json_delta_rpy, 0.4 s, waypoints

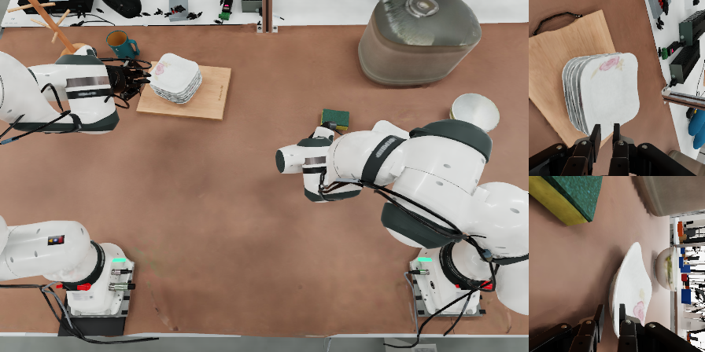R 393 -326 37, 33 -85 -42, 7 -42 91, 20. L 568 397 204, 60 -42 -68, 59 -35 73, 18. Camera -92 7 1032, 36 1 -93, 0 -100 -1

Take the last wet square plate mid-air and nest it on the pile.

{"right": {"position": {"x": 4.5, "y": -20.2, "z": -5.6}, "rotation": {"roll": 0.5, "pitch": 0.0, "yaw": 0.5}, "grip": 0.22}, "left": {"position": {"x": 2.4, "y": 0.2, "z": 0.7}, "rotation": {"roll": 0.0, "pitch": -0.1, "yaw": 0.0}, "grip": 0.21}}
